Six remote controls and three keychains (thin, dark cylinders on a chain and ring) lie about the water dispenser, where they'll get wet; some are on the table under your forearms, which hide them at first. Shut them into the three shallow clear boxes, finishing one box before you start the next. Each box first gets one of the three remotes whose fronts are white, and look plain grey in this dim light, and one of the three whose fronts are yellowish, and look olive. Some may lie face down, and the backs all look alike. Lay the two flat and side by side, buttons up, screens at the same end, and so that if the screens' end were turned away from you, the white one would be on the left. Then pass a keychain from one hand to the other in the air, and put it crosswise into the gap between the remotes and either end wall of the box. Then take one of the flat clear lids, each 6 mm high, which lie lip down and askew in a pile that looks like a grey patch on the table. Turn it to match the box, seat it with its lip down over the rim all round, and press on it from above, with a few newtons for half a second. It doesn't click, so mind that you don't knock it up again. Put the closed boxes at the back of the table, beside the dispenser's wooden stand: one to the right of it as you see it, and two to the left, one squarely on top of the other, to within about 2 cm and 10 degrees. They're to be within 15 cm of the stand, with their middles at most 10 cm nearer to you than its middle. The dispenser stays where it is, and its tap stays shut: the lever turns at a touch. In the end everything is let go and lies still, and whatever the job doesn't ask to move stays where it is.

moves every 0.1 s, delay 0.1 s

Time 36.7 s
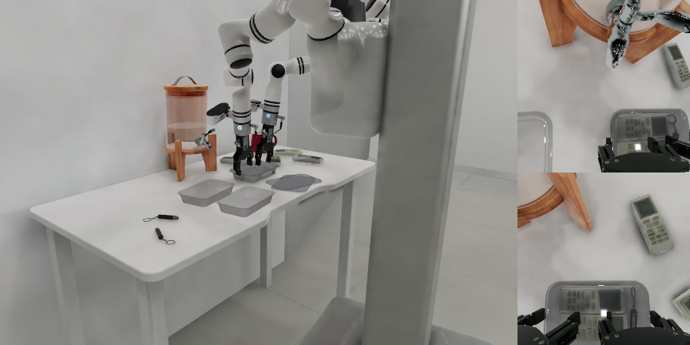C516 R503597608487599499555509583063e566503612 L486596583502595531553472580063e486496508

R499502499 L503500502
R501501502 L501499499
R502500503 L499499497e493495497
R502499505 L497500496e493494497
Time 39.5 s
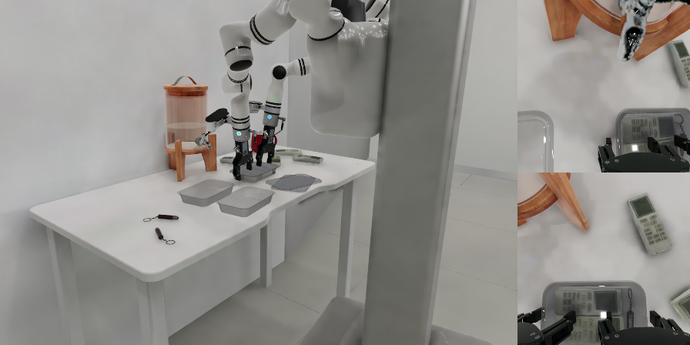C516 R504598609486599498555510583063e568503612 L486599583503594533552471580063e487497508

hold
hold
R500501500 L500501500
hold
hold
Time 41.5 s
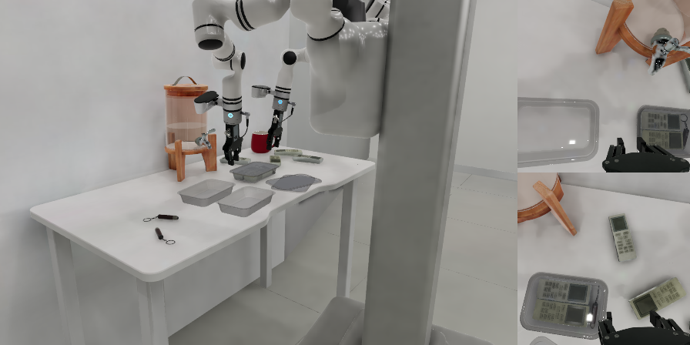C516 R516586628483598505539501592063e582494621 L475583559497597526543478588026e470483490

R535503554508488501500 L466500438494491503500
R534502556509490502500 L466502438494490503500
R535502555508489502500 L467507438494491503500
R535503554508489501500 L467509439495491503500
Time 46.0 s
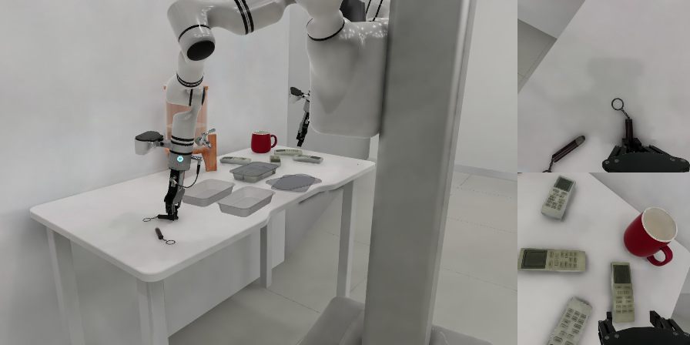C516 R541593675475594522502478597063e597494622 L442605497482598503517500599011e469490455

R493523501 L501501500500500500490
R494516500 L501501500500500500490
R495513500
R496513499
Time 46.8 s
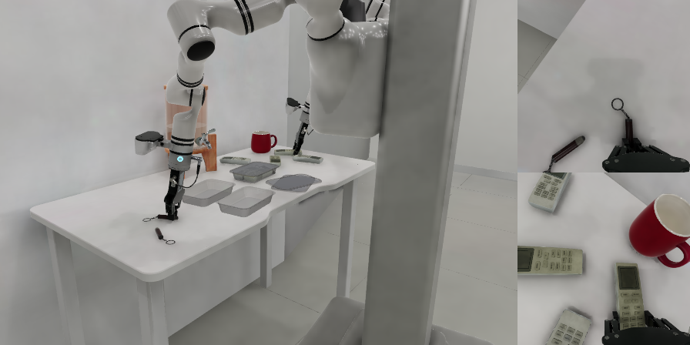C516 R539602676474594521503479598044e588500619 L442605497482598503517500599011e469490455

R500502498500500500488
R500502498500500499488
R502502499
R502502499
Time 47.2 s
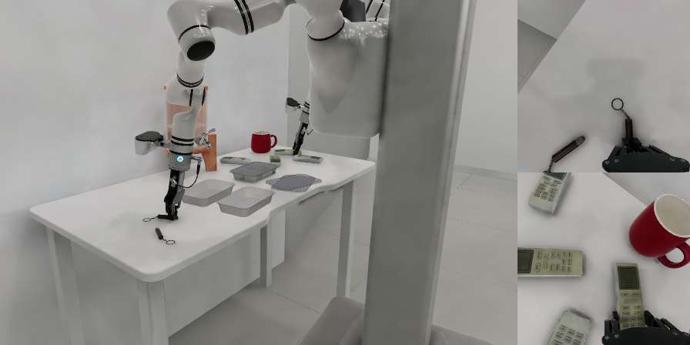C516 R538602676474594521503479598044e587500619 L442605497482598503517500599011e469490455

R502502499
R502501499
R501501499
R502501499
R502501499
R501501499
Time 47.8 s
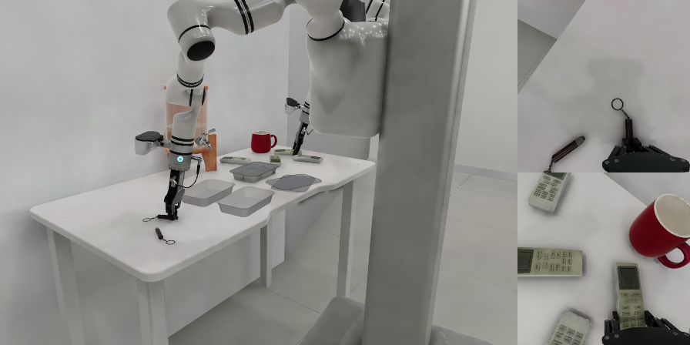C516 R538602676474594521503479598044e589499620 L442605497482598503517500599011e468489454

R502488499 L501491500
R502476499 L501481500
R496458494501497501490 L498469499
R491448484502494501490 L497461499
R484461463503489500490 L496465499
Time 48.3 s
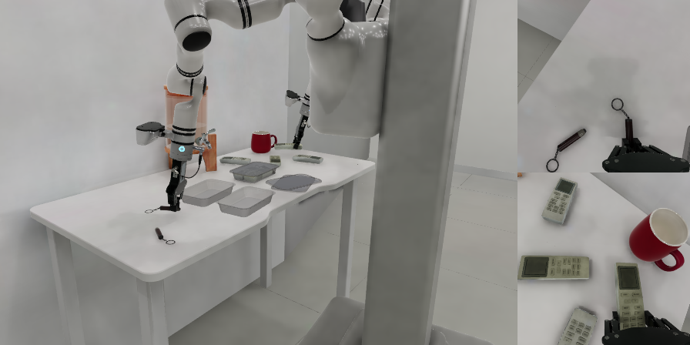C516 R537589670474595519501481598044e596494622 L444594497483599503517500599011e467483452

R479478448503486500490 L495472499
R473488438501484501490 L497485499
R471488440502485501490 L497494500
R469490440502485501490 L498498500
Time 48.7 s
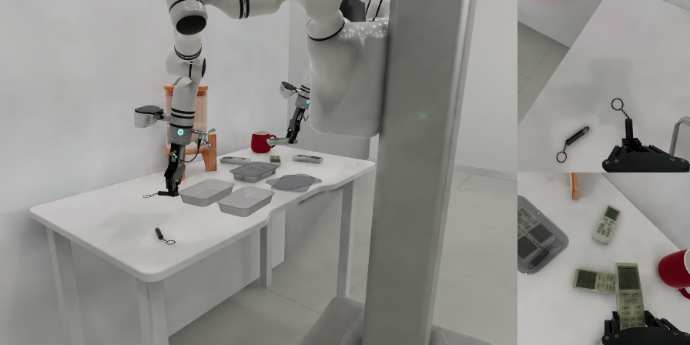C516 R528583646471594516483478596044e601490623 L443588497483598503517500599011e466478451

R466491438502484502490 L498498500
R463492437502485503490 L498498500
R462494436501485502490 L498498501
R460495437501484502490 L498498501
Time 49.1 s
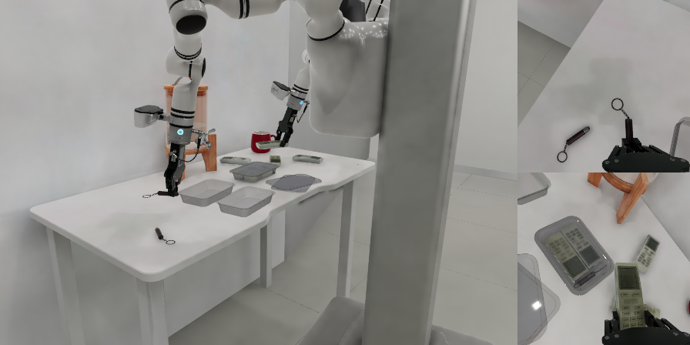C516 R516582621468594512464476590044e594493622 L443588497483598503517500599011e466478450

R459495437502484503490
R458497437502485503490
R457498437501485503490
R455500438501485503490
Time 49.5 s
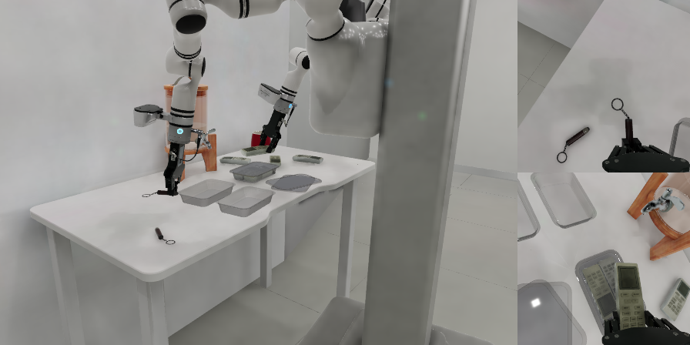C516 R501581597463593508447472580044e577499617 L443587497482598503517500599011e466477450

R455502440501485502490
R454503441501485502490
R453504442501485503490
R451507443501486503490
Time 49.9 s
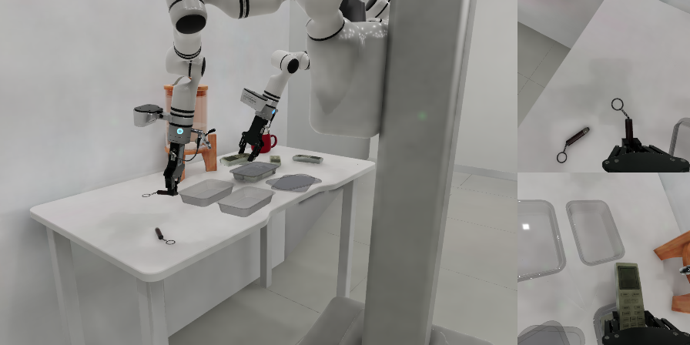C516 R483584574461592502432470567044e557502606 L443587497482598503517500599011e466477450

R451508444502486503490
R453508446502487503490
R456509448501487502490
R465506459500490502490
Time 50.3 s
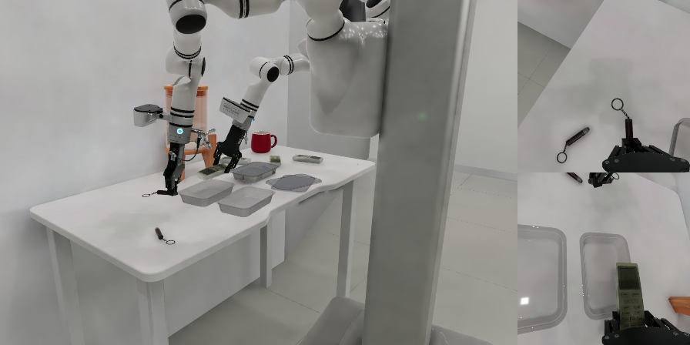C516 R465589554458591498421465551044e543501589 L443587497482598503517500599011e466477450

R473503468500494502490
R486501483500497501490e489491482
R494498492e495493496
R496496500
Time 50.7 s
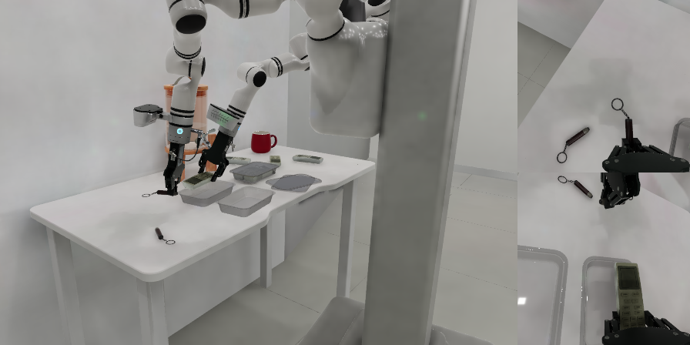C516 R459591546458591495419465546044e537500579 L443587497482598503517500599011e466477450

R495496502
R496496500
R497497500
R497497499
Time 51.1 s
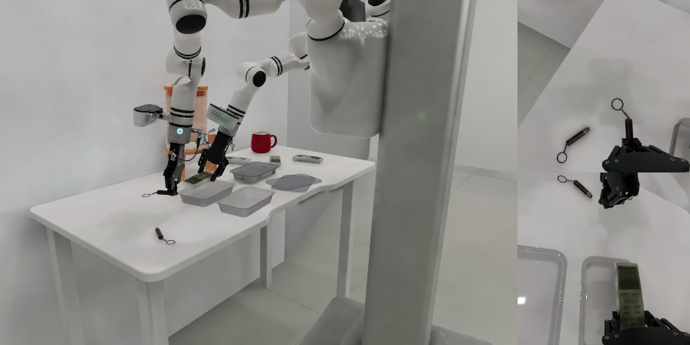C516 R459590547458590495419464546044e537499579 L443587497482598503517500599011e466477450

R498498499
hold
hold
hold
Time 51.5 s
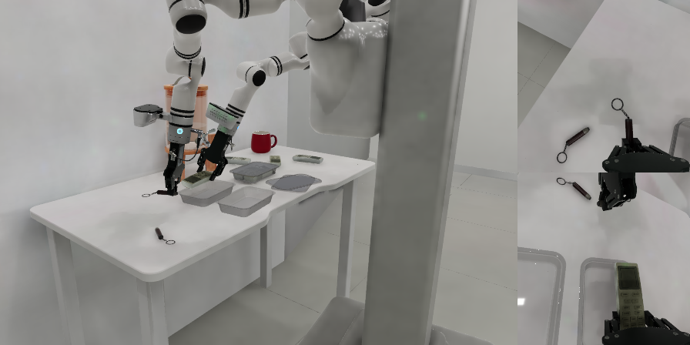C516 R458590546457590495419464546044e537499578 L443587497482598503517500599011e466477450

R500508500
R500515500
R502520499
R503521498
R503517498
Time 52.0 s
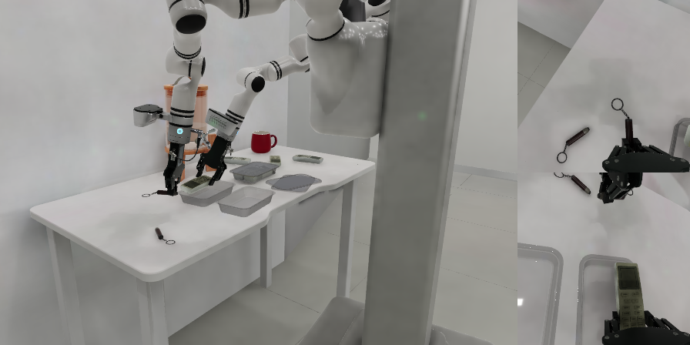C516 R457596547457590495419464547044e537501576 L443587497482598503517500599011e466477450

R503513498e499499495
R502510498e498498496
R500508499
R501505498500499500514
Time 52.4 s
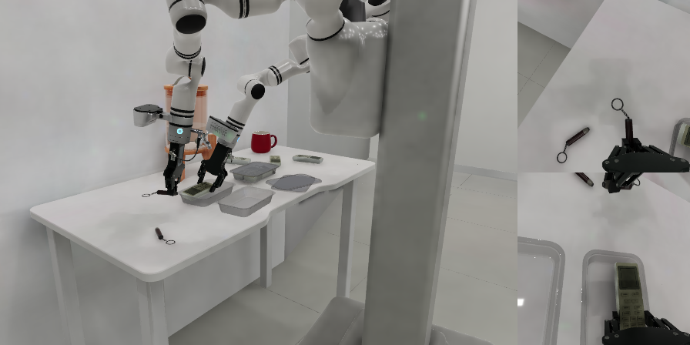C516 R458600547457590495419464547044e537501573 L443587497482598503517500599011e466477450

R502503497500499500505
R502502498
R502502499
R502501499
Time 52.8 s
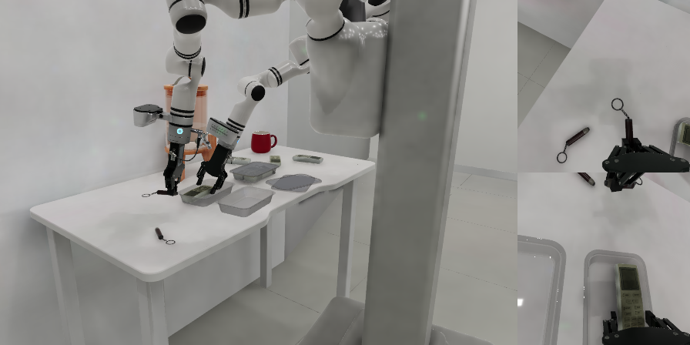C516 R458600547457590495419464546049e537502573 L443587497482598503517500599011e466477450

hold
hold
hold
hold
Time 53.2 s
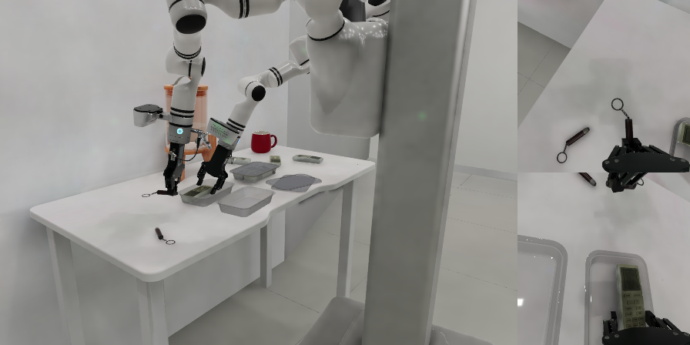C516 R458600546457590495419464546049e537501575 L443587497482598503517500599011e466477450

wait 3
R500489500
R500477500
R504464507499503500512
R511456514499506500512
R528473529498513501508
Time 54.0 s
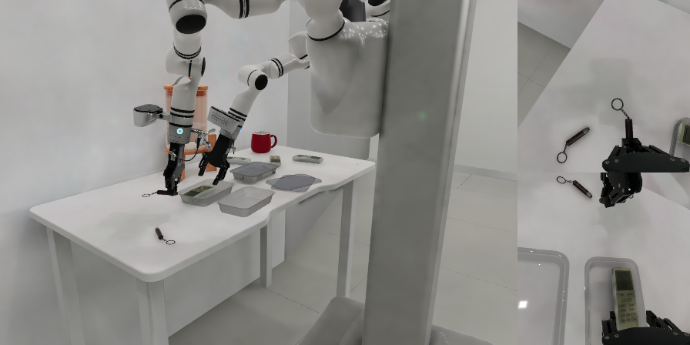C516 R461588547458590495421466551058e538498584 L443587497482598503517500599011e466477450

R542492541497520501500e524498549
R548503549496523499500e531504545
R543501551496523500500
R539503556496524500500
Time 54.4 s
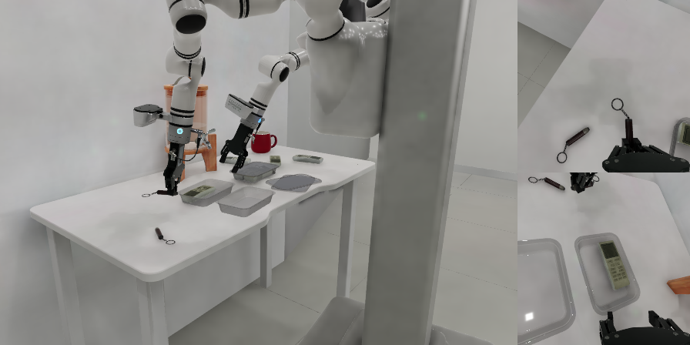C516 R479586565457590503443470577060e548497601 L443587497482598503517500599011e466477450

R535504558495524500500
R527503562495524501500
R521502565495524502500
R513502567495523502500
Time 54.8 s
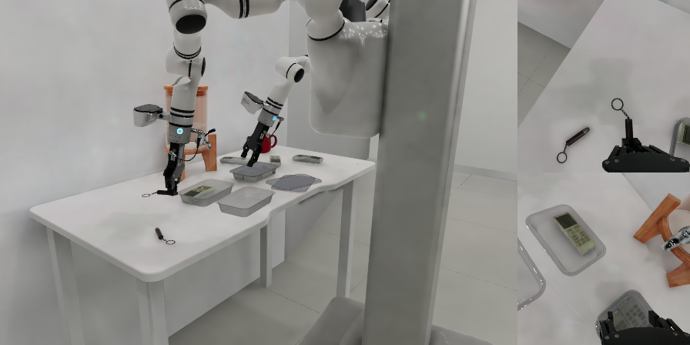C516 R490588588458590511473476593060e563499612 L443587497482598503517500599011e466477450

R508502568496523502500
R501502569496522502500
R497503567496521502500
R493501565497519502500
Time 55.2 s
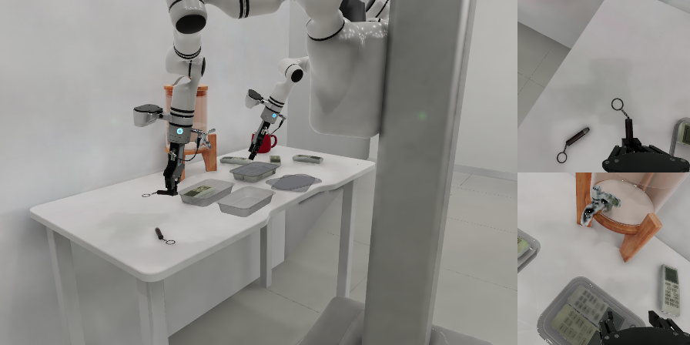C516 R491589616460590518504482598060e571497617 L443587497482598503517500599011e466477450

R491501559497517502500
R491499546498513502500
R492499533498510502500
R494499515499505501500
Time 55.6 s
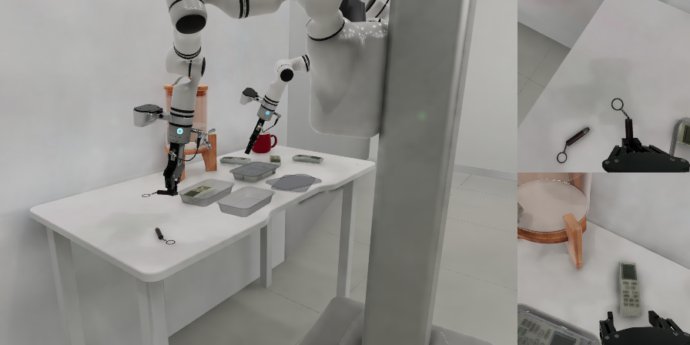C516 R489590635463590523524486596060e571496618 L443587497482598503517500599011e466477450

R496499503
R497499497
R498499499
R498499499
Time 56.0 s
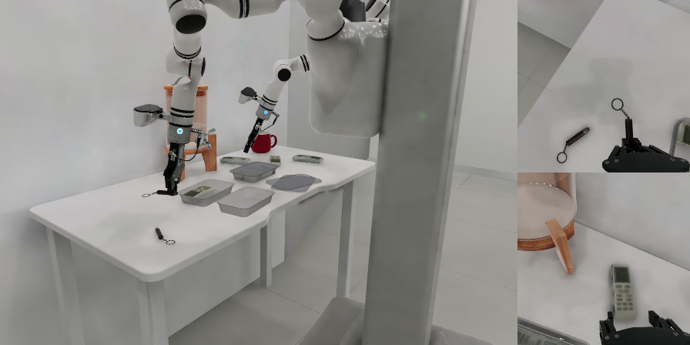C516 R488589636462590523525486596060e569496617 L443587497482598503517500599011e466477450

R498499499
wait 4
R496508502
R493517505
R490523505
R489526504499501500500
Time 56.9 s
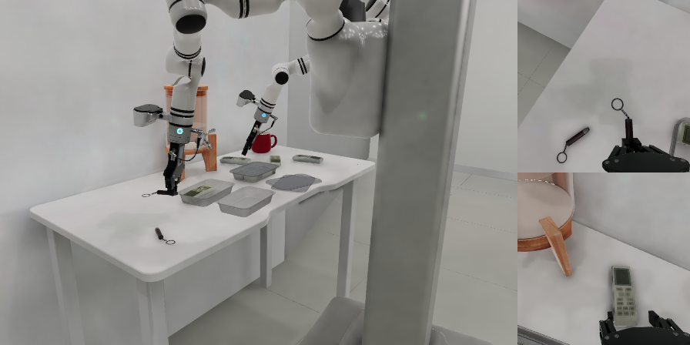C516 R485595638462590523525486596060e566498614 L443587497482598503517500599011e466477450

R492520502
R494514500
R494510502
R495510501
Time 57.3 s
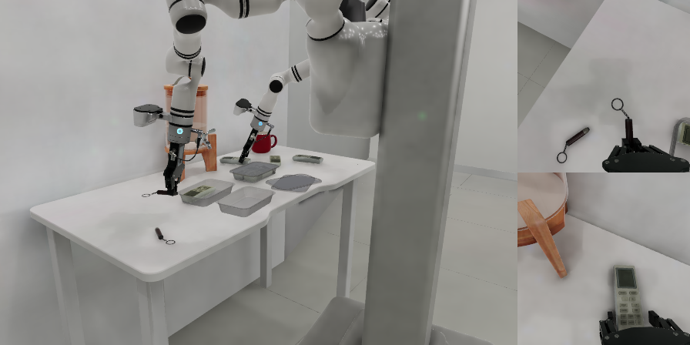C516 R483602640463590523525486596060e560502609 L443587497482598503517500599011e466477450

R497506500500501501471
R498502499500501501471
R500500500500500500481
R501501500500499499488
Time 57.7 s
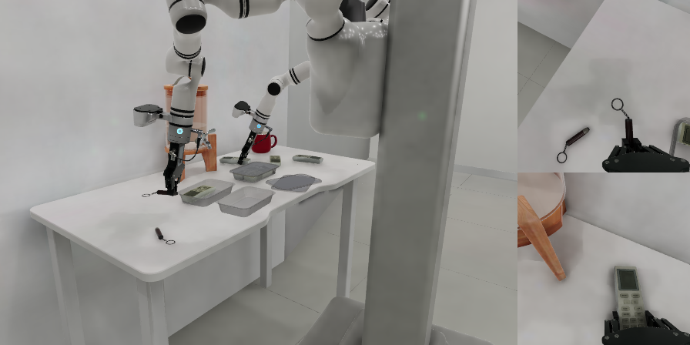C516 R482603640462590523526487596044e559502607 L443587497482598503517500599011e466477450

R501501500500499500487
R501501500500500500487
hold
hold
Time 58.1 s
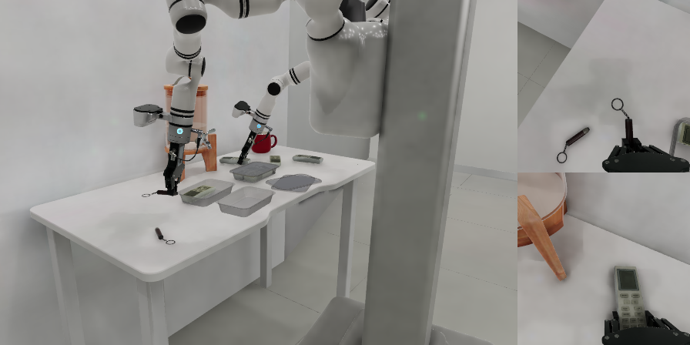C516 R482603640462590523526487596044e559502607 L443587497482598503517500599011e466477450

hold
hold
R501488500
R501475500
R503460493501496500490
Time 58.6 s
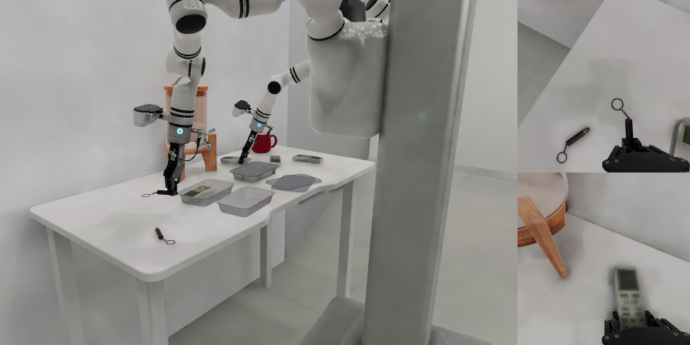C516 R482599638463590522526487596044e562500611 L443587497482598503517500599011e466477450

R508452484501492500490
R517469464501484499490
R524488450501479498490
R526500438500477497490
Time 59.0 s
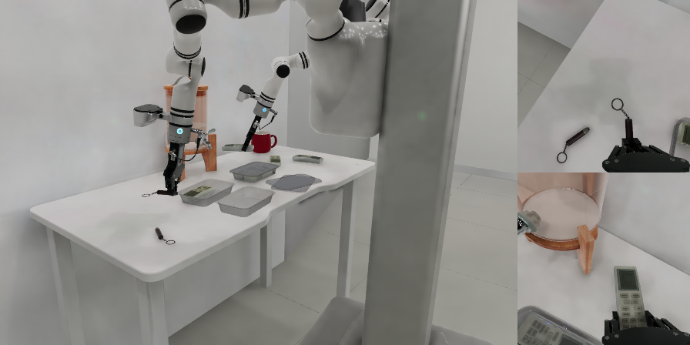C516 R489588623462591515505486599044e570494618 L443587497482598503517500599011e466477450

R519498438500477499490
R511499435499476499490
R505499434499475499490
R494498431499474501490
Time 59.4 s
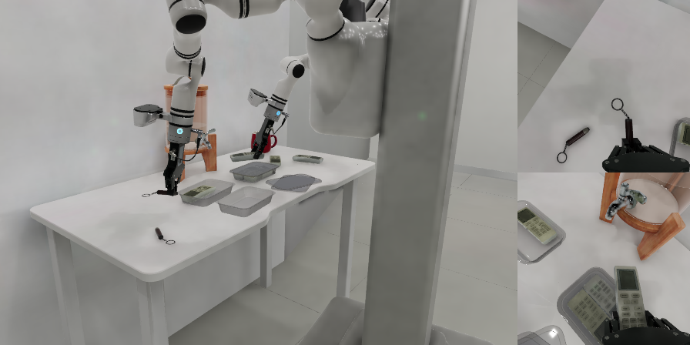C516 R496588597462592501471487595044e572494619 L443587497482598503517500599011e466477450

R487498429498473501490
R478498430498474502490
R470498433498476502490
R463499437498477502490
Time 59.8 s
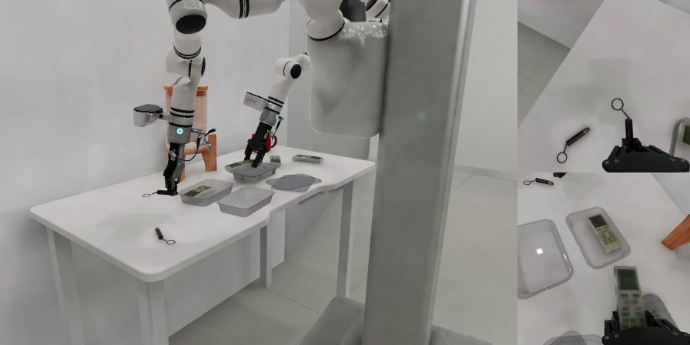C516 R489589570464592485438488577044e560495612 L443587497482598503517500599011e466477450

R458498439498478503490
R456498445498481503490
R456498448498482503490
R465498459498487503490
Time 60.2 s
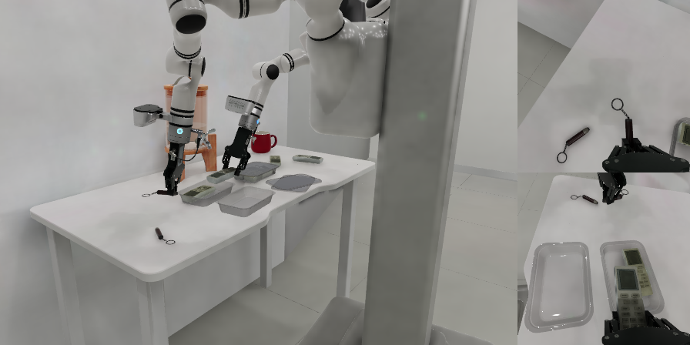C516 R472589549467591474417486554044e545496598 L443587497482598503517500599011e466477450

R475498467497491502490
R487499483499495501490
R495498493
R498498498
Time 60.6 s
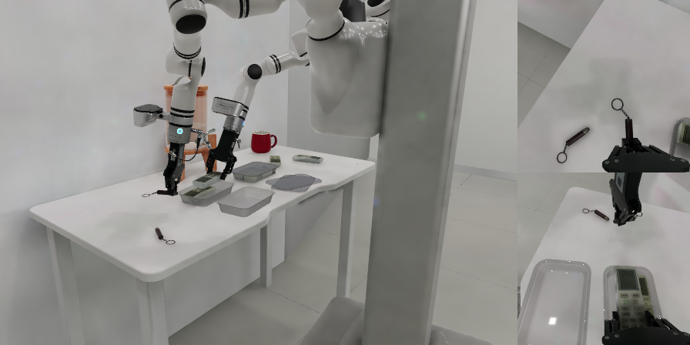C516 R467589541469590469413486548044e539496588 L443587497482598503517500599011e466477450

R498498499
R498498499
R498498498
R499498499
R499499499
hold
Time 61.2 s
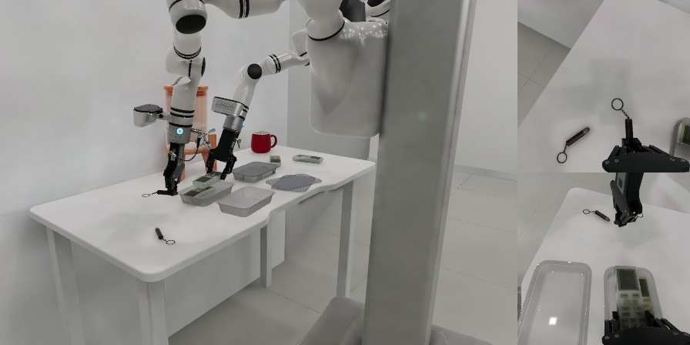C516 R466589541468590469413486548044e538497588 L443587497482598503517500599011e466477450

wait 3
R500508501500501500490
R500517502
R503518500
R503514498
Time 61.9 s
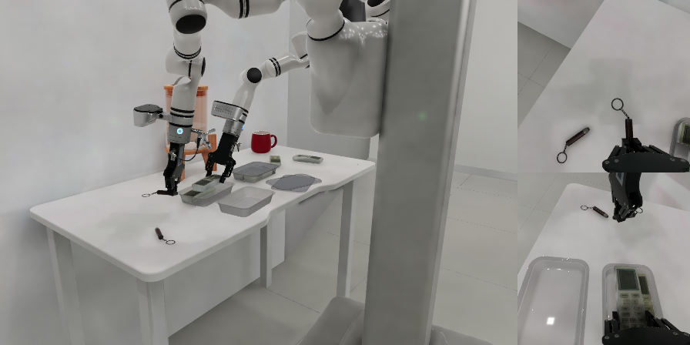C516 R466593542468590470414485548044e539498586 L443587497482598503517500599011e466477450

R501511498
R501510498
R502506497499501499514
R502502497
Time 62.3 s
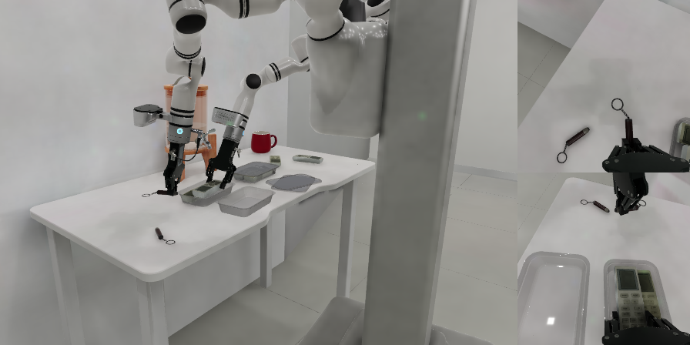C516 R466597542468590470414485549045e539500584 L443587497482598503517500599011e466477450

hold
R501501499500500500493
R501501499500500500491
R501501499500500499494
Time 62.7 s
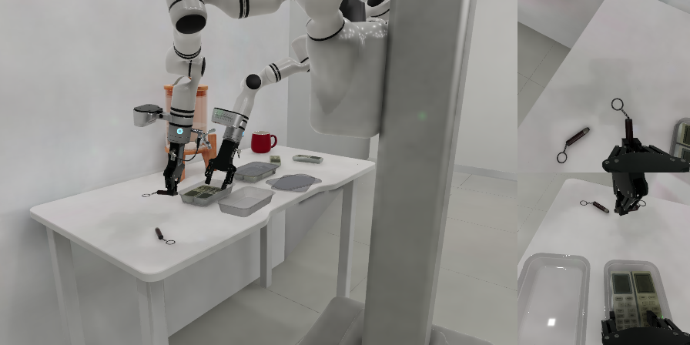C516 R466597542468590470414486549048e539501583 L443587497482598503517500599011e466477450

hold
hold
hold
hold
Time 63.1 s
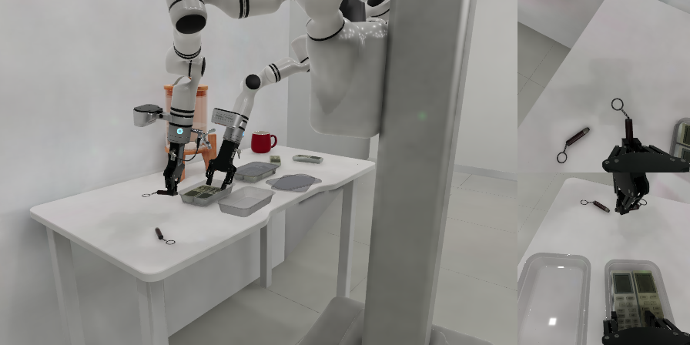C516 R466597542468590470414486549048e539500585 L443587497482598503517500599011e466477450

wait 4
R500487500
R500474501
R503467510496510501482 L507499511503503499490
R507467518491521501482 L513498521507507497490
R512477525487528500489 L523495537512512495490
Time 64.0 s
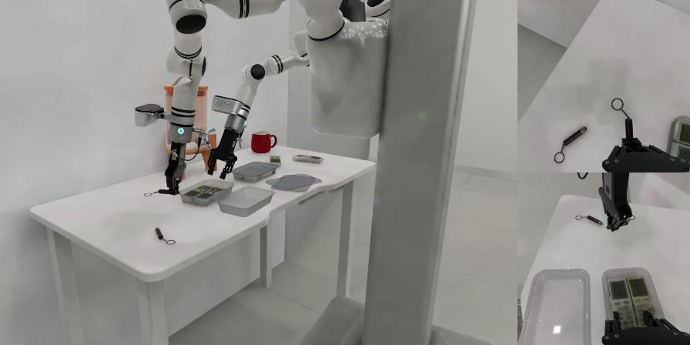C516 R468585542464588468423492564033e543497594 L445587501485598508522495597011e467478450

R514485527484534500500 L528493544515513494490
R518489528482535499500 L534492553518515494490
R519488527480535499500 L535493554519516494490
R518488528478537499500 L538493557520517494490
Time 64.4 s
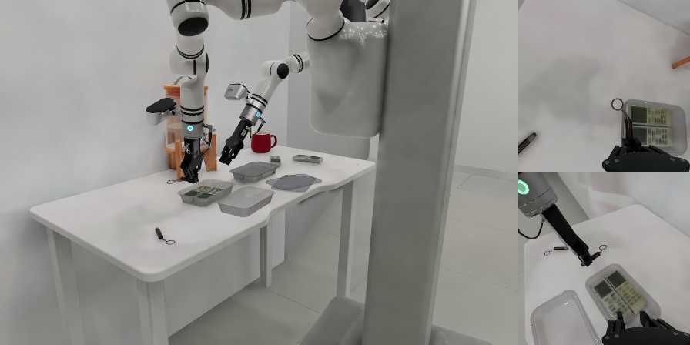C516 R473578552448579468467516593031e561502607 L458584522497594534543470585011e468481448

R520490527477536499500 L537492557520515494490
R521490526476535499500 L537492557520515494490
R520490525475535499500 L537493557521514495490
R518492520477530499500 L536493554520512495490
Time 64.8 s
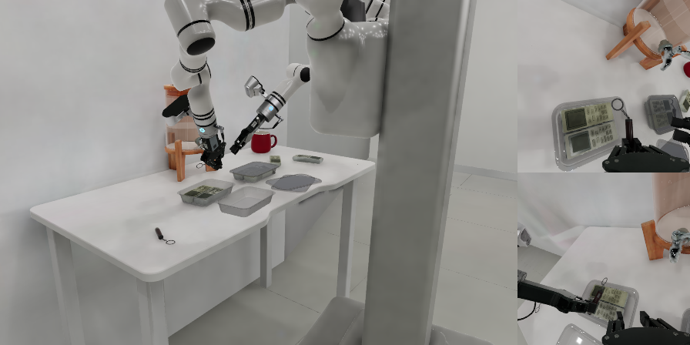C516 R480573563433569473517549585031e583513607 L472580546514579559560446559011e471491450

R516493517479525500500 L537494550519512495490
R511494513484519500500 L529495540515509496490
R508496509489514500500 L524497529510506495490
R504497503494507501500 L513498515505503497490
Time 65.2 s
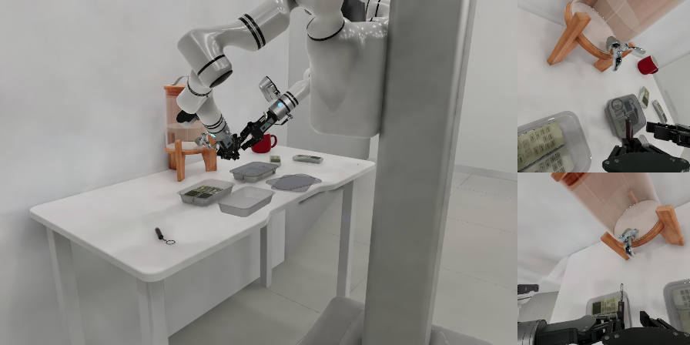C516 R485570569426563478538567563031e598520600 L482577562526564572565433536011e476504454

R503500501 L506500505
R501499500
hold
hold
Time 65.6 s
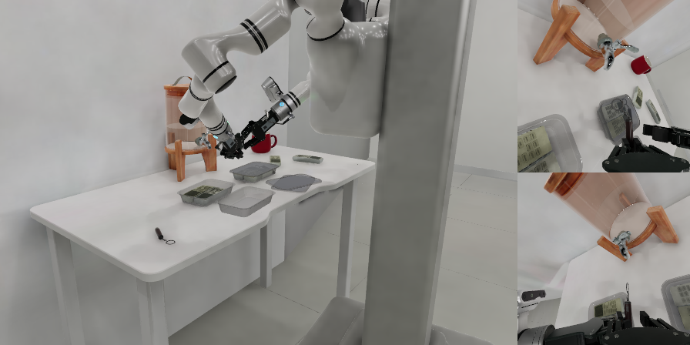C516 R485570569425562478539569561031e599521598 L484577564527563573564432535011e477506456

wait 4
R493506499500501499500
R485512498500503498500
R483511496
R484508494
R486508496
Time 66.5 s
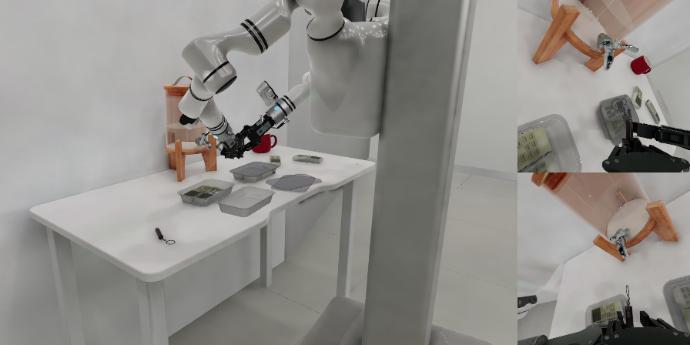C516 R480575568426564480543568560031e595523596 L484577564527563573564432535011e478506456

R487508496
R492505497499500500469
R497501497499500500469
R499499498500500500482
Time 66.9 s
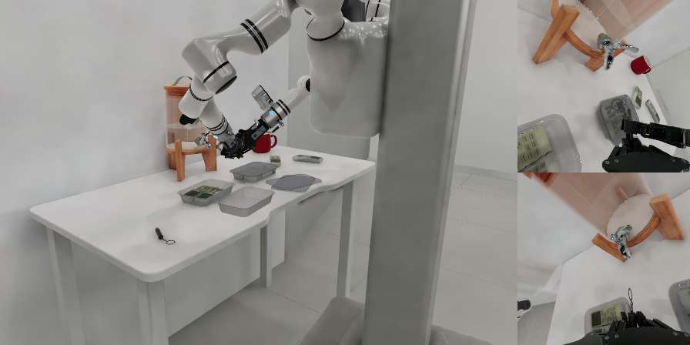C516 R477577568426564480543568559011e592524595 L484577564528563573564432535011e478506456

R499499499500500500490
R499499499500500500490
R498499499500500500490
R498499499
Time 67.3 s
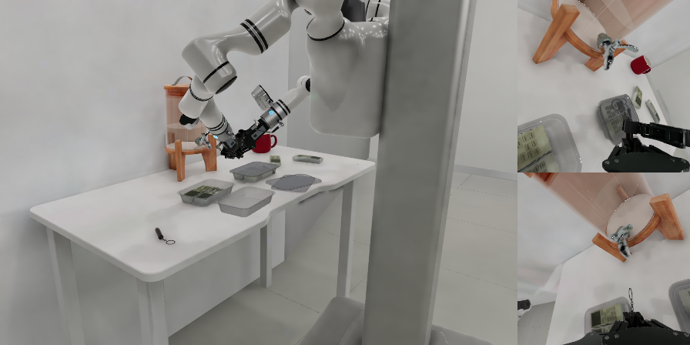C516 R477577568426564480543568560011e592524594 L484577564528563573564432535011e478506456

R499499499
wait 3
L501500500500500500516
L501500500500500500516
L500500500500500500513
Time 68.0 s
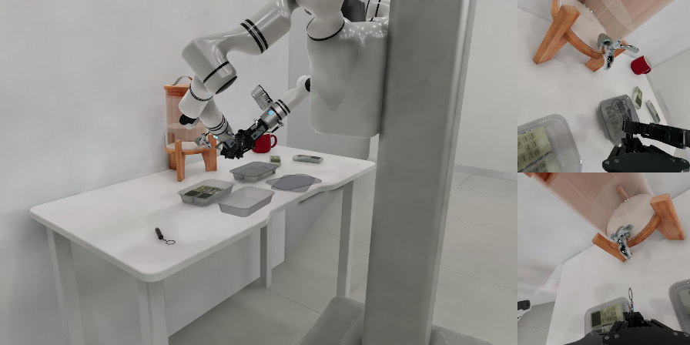C516 R477577567426564480543568560011e591524594 L484577564527563573564432535024e478506456

hold
hold
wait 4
L498493493
L495487485
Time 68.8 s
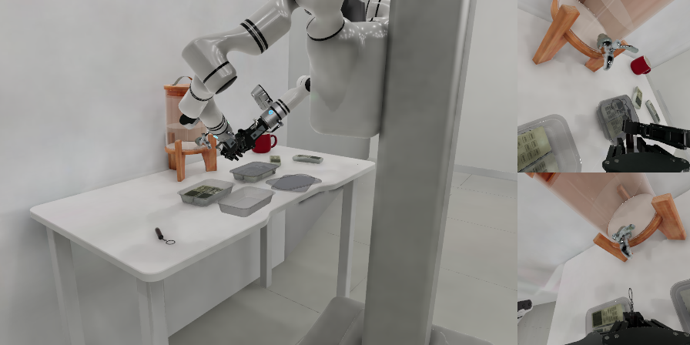C516 R477577567426564480543568560011e589524594 L484576562528563573564431535026e477504452

R497504496503498496490 L489483471499500501536
R494509492506496492490 L486480462497500502536
R486512483511493488490 L486497451490501505523
R483516478515492484490 L487513445485502508506
